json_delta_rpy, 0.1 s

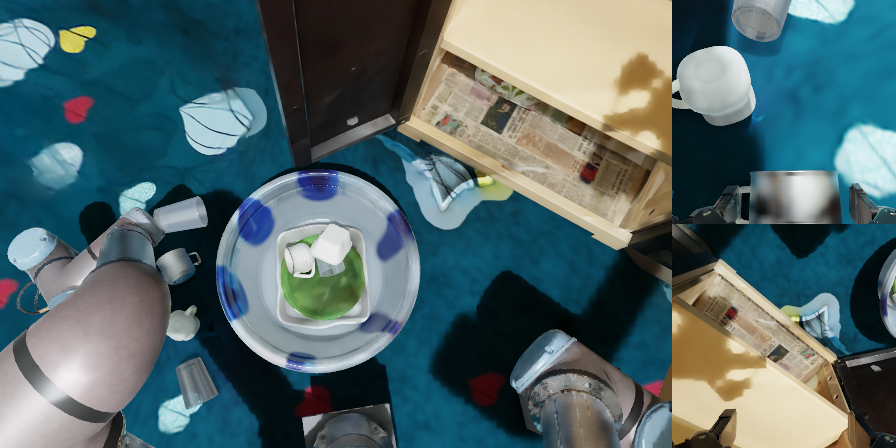R 376 -274 622, 47 3 -88, -2 100 3, 87. L 346 680 40, -29 -13 -95, -48 88 3, 87. Camera 209 219 1101, 24 -4 -97, -14 -99 0

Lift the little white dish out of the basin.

{"left": {"position": {"x": 2.0, "y": 0.2, "z": 7.7}, "grip": 1.00}}
